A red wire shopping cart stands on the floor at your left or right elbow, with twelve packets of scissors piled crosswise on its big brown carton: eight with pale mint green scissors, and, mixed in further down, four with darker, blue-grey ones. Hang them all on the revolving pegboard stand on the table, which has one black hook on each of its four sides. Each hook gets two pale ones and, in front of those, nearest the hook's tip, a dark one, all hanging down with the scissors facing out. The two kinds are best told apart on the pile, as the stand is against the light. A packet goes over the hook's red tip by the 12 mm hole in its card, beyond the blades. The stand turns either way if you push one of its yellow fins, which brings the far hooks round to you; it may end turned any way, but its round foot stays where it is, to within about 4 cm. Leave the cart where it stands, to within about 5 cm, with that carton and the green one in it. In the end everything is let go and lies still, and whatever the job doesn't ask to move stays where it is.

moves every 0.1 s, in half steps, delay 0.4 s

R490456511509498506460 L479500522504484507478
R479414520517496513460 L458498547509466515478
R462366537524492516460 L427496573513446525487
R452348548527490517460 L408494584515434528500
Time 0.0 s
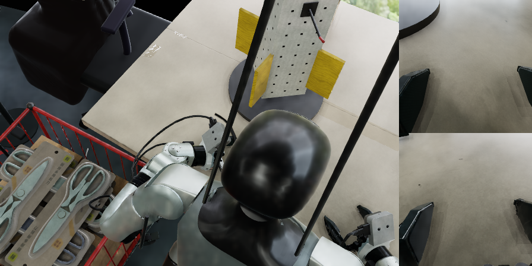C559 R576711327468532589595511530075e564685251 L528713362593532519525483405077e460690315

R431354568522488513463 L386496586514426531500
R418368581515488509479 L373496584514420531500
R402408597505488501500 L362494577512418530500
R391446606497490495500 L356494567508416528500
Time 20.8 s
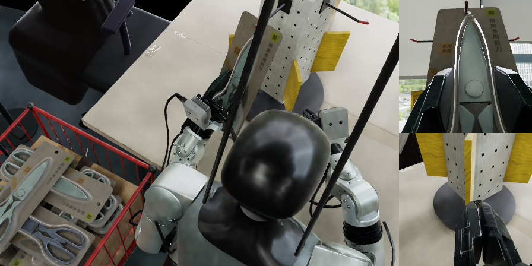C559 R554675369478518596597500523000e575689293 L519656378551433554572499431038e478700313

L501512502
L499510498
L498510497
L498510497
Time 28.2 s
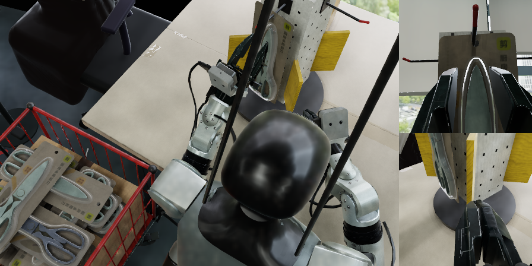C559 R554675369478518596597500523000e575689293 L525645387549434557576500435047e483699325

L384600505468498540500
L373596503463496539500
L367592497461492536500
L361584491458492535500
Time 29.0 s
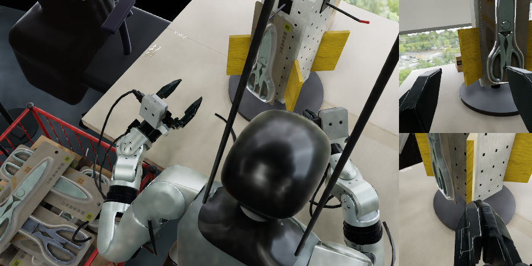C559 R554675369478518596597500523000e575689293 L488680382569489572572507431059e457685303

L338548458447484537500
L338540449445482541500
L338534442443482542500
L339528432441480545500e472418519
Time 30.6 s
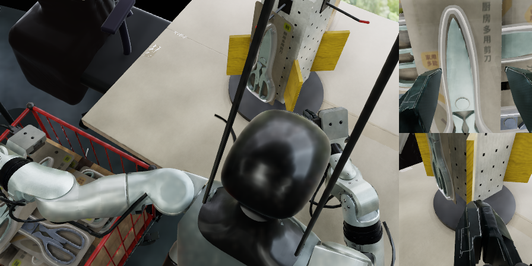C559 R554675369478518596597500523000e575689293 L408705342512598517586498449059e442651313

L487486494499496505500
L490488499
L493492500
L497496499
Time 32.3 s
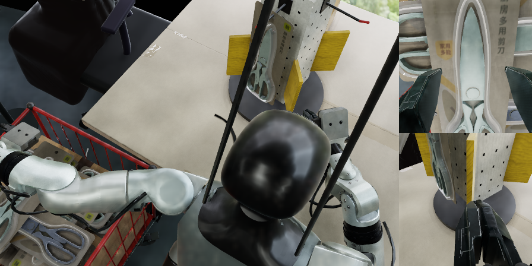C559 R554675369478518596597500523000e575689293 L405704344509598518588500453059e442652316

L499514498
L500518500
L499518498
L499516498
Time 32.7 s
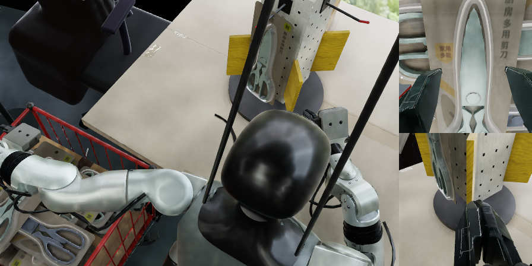C559 R554675369478518596597500523000e575689293 L405706344509598517589499455059e442653317

L501514497
L501514497
L502516499
L501516497
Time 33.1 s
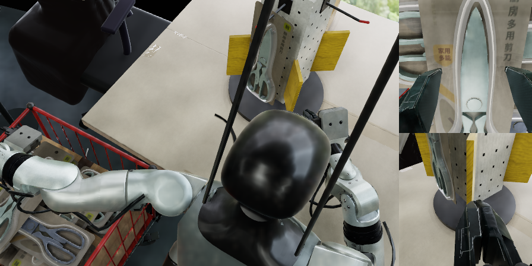C559 R554675369478518596597500523000e575689293 L405709344510598518589499455059e442655318

L500500500500500500500
L500500500
L502500499
hold
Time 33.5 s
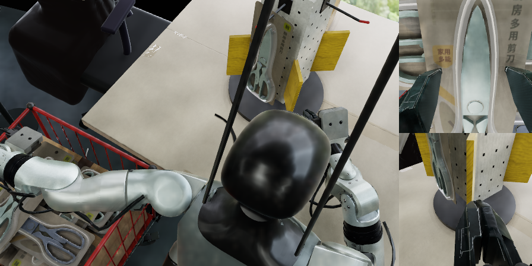C559 R554675369478518596597500523000e575689293 L405710345509598517589500455059e442655318

L503502501499500498460
L504502502501500497460
L501502502500500500460
L502502499500500500464
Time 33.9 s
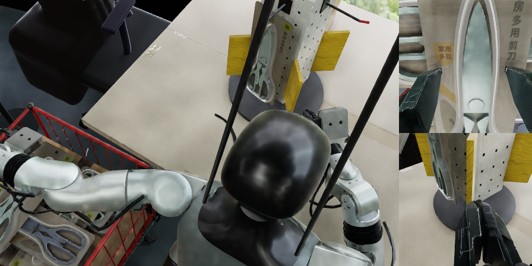C559 R554675369478518596597500523000e575689293 L404709344508598516589500454059e442655318

L502502499499500498464
L502502499499500498464
L502478499
L502454499
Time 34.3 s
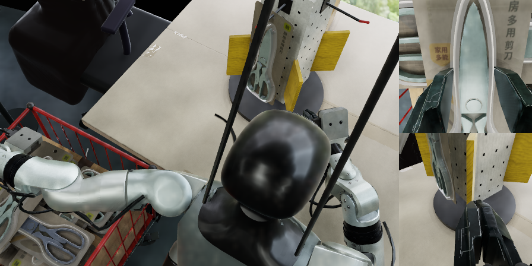C559 R554675369478518596597500523000e575689293 L405709344509598517589500454037e442655318

L502458503
L505478516
L506494513
L501496506
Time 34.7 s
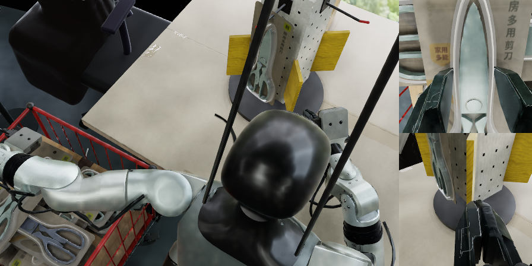C559 R554675369478518596597500523000e575689293 L404706342508599514589499455037e442654318

L500496504
L499496503
L500496504
hold
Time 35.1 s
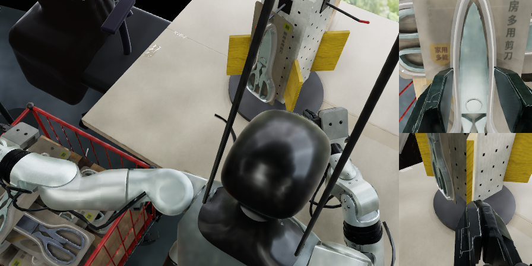C559 R554675369478518596597500523000e575689293 L405704344509598516589499454037e442652318

hold
hold
hold
hold
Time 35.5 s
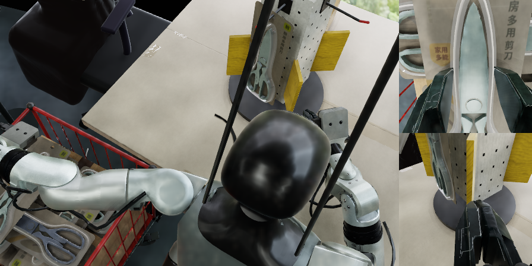C559 R554675369478518596597500523000e575689293 L405704344509598516589500454037e442651318

L511490522511502498490
L523482545518506496490
L544464576533510492490
L559452593541514487490
L580434604549516480490
L593420610554518477490
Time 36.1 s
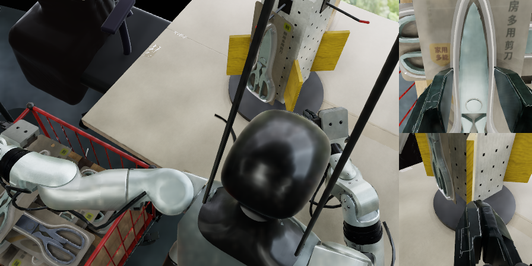C559 R554675369478518596597500523000e575689293 L407701349511597522588501452037e442650317

L604410601556520473490
L611402594558520472490
L617398581558522469490
L624394572558524469490
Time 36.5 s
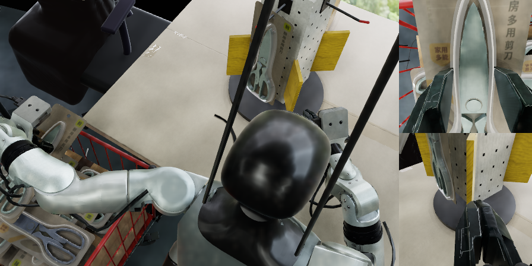C559 R554675369478518596597500523000e575689293 L418693363522588542584505446037e442648314

L628394560559524466490
L632396551559524466490
L643410539557524463490e499540491
L653424531556526461490e502552499
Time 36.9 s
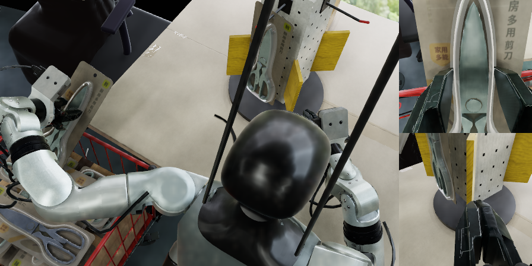C559 R554675369478518596597500523000e575689293 L437678378541566563579509439037e442649311

L663448518549526458490
L668466510546524456490
L668482498535520458490
L671488492530520456490
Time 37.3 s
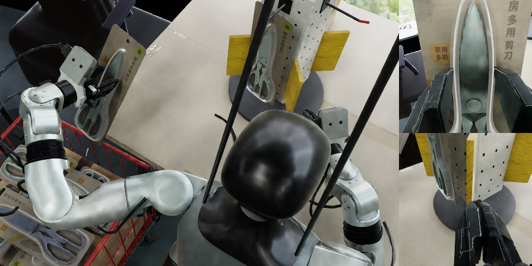C559 R554675369478518596597500523000e575689293 L460663387561532572573514433037e443656310

L668486480523518458490
L665480472520518460490
L649478463515516467490
L634474458512514469490
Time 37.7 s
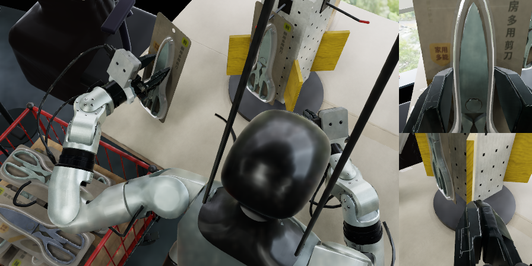C559 R554675369478518596597500523000e575689293 L489660390573499568568511428037e445669314

L603476461509510476490
L582476462507510481490
L547480474507506489490
L525484480506504494490
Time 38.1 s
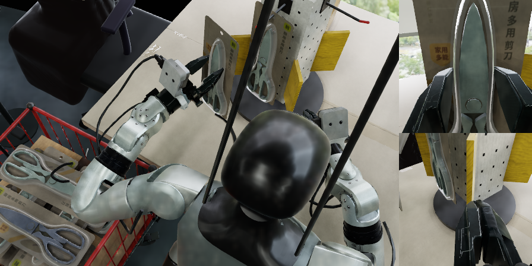C559 R554675369478518596597500523000e575689293 L514657386576477561563502423037e450679322

L509484488507502496490
L506480487507504496490
L505480490509502495490
L505480490509502495490
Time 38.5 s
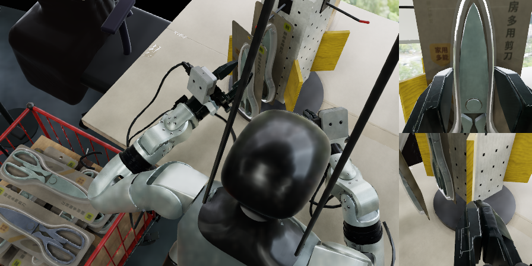C559 R554675369478518596597500523000e575689293 L524656383576472559561498421037e454683327

L504482491508502498490
L503488493
L502492496
L500496500
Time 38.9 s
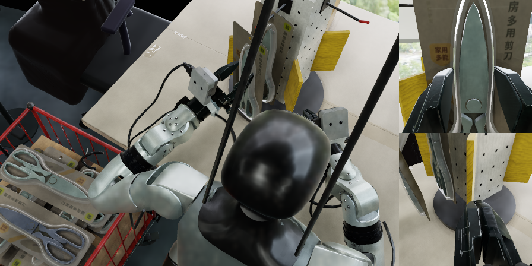C559 R554675369478518596597500523000e575689293 L524655382575471559561499421037e455683328

hold
hold
hold
L500496504
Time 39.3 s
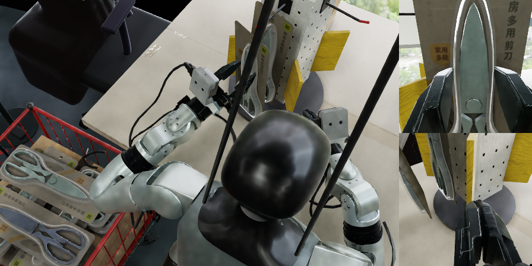C559 R554675369478518596597500523000e575689293 L525654381576469557560500420037e455684328

L502492508
L504494510
L503498512
L504498514
L504500514
L507504515
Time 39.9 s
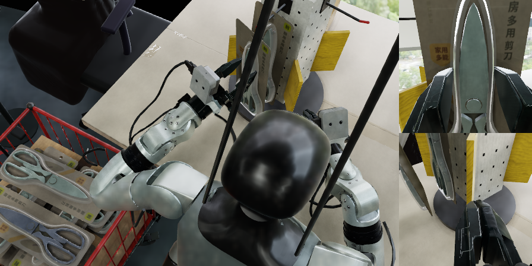C559 R554675369478518596597500523000e575689293 L525652382576469557560502420037e455683330

L508510516
L506510513
L506512513e499492510
L506510513e500492512
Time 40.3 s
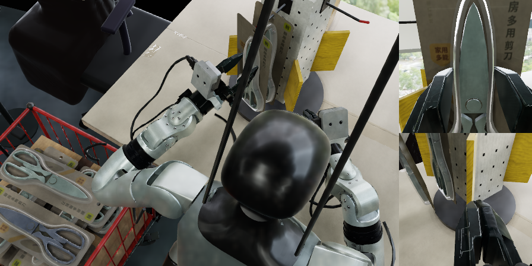C559 R554675369478518596597500523000e575689293 L526651384576468557561502420037e456683332

L506506510
L506506513
L508508514497498499490
L506506513
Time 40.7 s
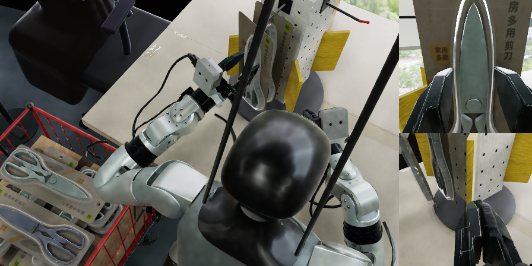C559 R554675369478518596597500523000e575689293 L527652386576469557560501420037e457683334

L506508510497492502490
L507512512496488505490
L508510509496490505490
L510508508496490505490
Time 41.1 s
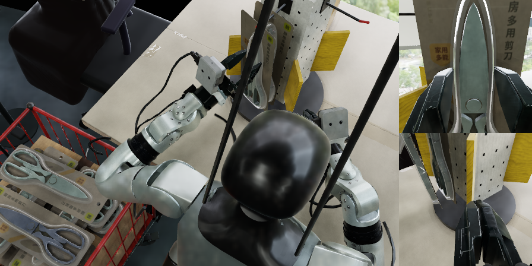C559 R554675369478518596597500523000e575689293 L528653388576469557560500420037e457682335

L511506510496488505490
L512506509497490507490
L512506509497490507490
L511506510495488508490
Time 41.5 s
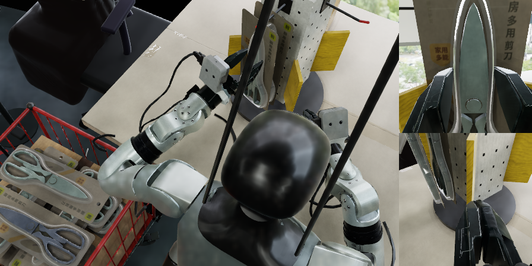C559 R554675369478518596597500523000e575689293 L529654390572472563566499424037e459683337

L511504510496488505490
L511504510494488506490
L512504509494488506490e512488523
L510506505496494505490e506490517
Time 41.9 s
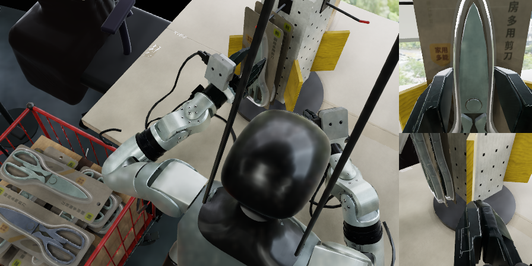C559 R554675369478518596597500523000e575689293 L531654392569476569571500429037e461682340

L505508501
L503504501
hold
hold
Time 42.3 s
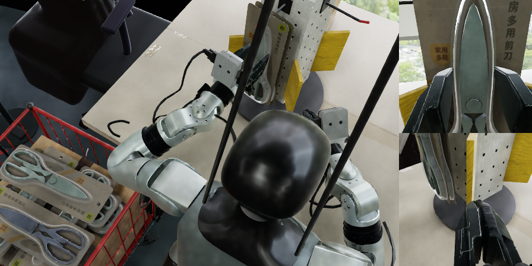C559 R554675369478518596597500523000e575689293 L532654393564479573575501434037e462682343

L501502502500498500523
L501500502500498500523
L501500502500500500520
L500504500
L500504500
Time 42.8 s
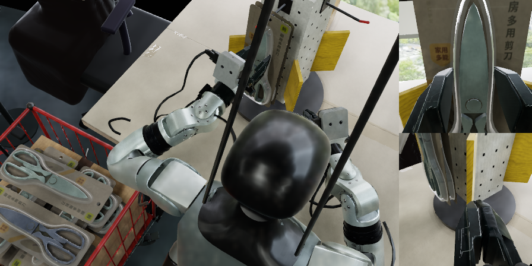C559 R554675369478518596597500523000e575689293 L532655393564479574575501434047e462681344

hold
hold
L480502479
L462502457
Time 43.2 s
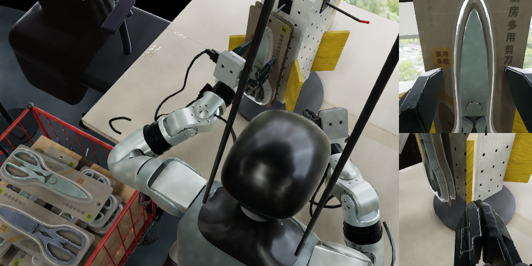C559 R554675369478518596597500523000e575689293 L533655393564479574575501434059e462681343

L439498446498498501500
L429490449499496498500
L412512502487486506500
L403530552478476511500
L387550576466470514500
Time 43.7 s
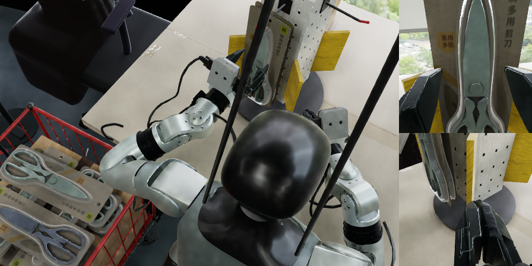C559 R554675369478518596597500523000e575689293 L526658389564483575577500436059e457680337

L374564574458468516500e471454471
L361566552454466514500e472454461
L357562538455466511500
L351558516456466505500
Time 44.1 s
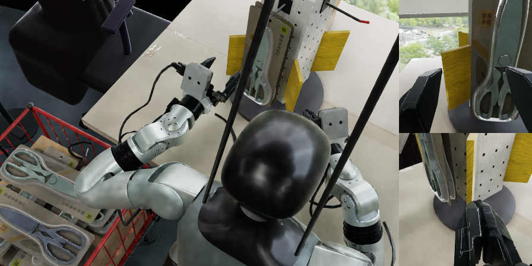C559 R554675369478518596597500523000e575689293 L510664393555498584584498445059e449674326

L349558503455466504500
L349556482458466500500
L350554470457466498500
L351550452457462496500
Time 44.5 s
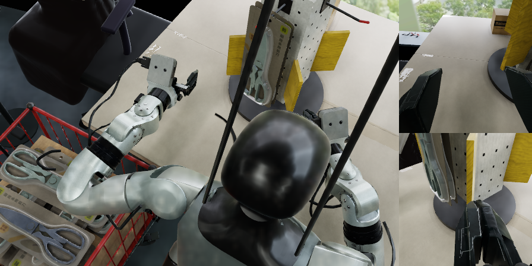C559 R554675369478518596597500523000e575689293 L485678400537527589593492464059e445667319

L356546445458462493500
L360544428460460492500
L364542419460460492500
L368540407462458491500
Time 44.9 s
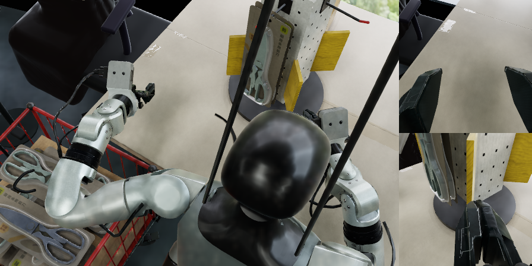C559 R554675369478518596597500523000e575689293 L460689394519551584598486487059e443662312

L374536401460456489500e503480477
L382534387460452489500e504484479
L384532376459450490500
L392528362457446491500
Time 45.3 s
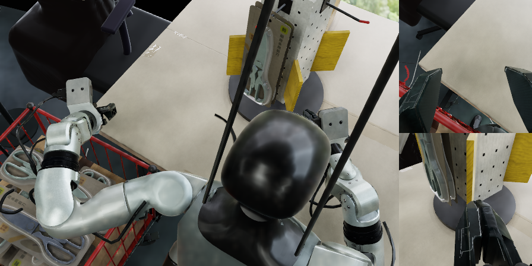C559 R554675369478518596597500523000e575689293 L437698380504570571597481513059e443657306

L399524358459442490500
L417518352458440488500
L427516343458436488500
L446508350460440489500
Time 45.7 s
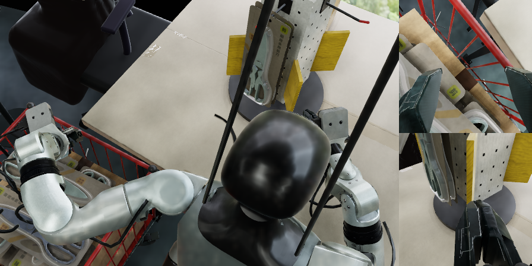C559 R554675369478518596597500523000e575689293 L419704361493585552588481544059e443653303

L458502359463442490500
L470498382468452494500
L479494400474460495500
L488494435483476499500
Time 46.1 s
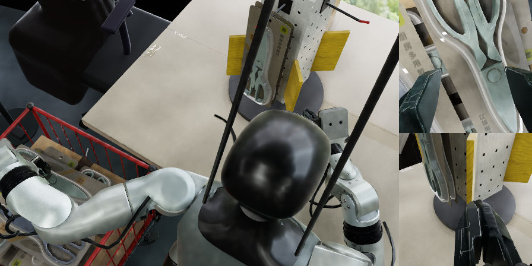C559 R554675369478518596597500523000e575689293 L407707337486595527566489574059e443649303

L491492459488486500500
L493492476492494502500
L494492478494494501500
L493492481495496503500
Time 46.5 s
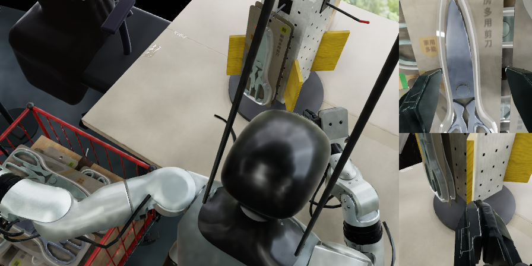C559 R554675369478518596597500523000e575689293 L404708322486598511548497588059e443648304

L493492481495496503500
L495494484
L496498490
L499498494
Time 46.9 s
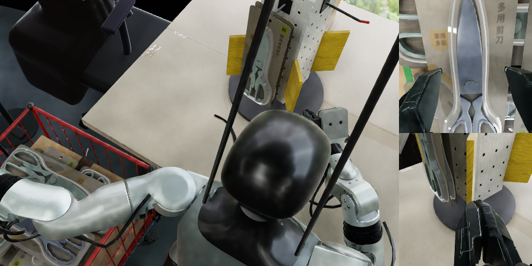C559 R554675369478518596597500523000e575689293 L404707321486599510547498588059e443648304

hold
hold
hold
hold
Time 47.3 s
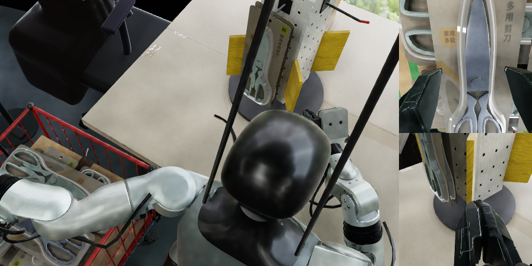C559 R554675369478518596597500523000e575689293 L403707320485599508546500589059e443647304

L496502505
L492504510
L492504510498498501500
L491508508
L493510507500496500500
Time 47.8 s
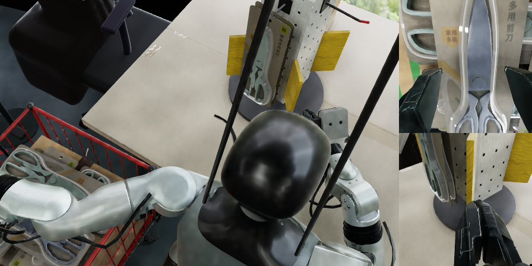C559 R554675369478518596597500523000e575689293 L403707320485599508546500589059e443647304

L494510506
L496512500
L497514502497498499500
L497512502
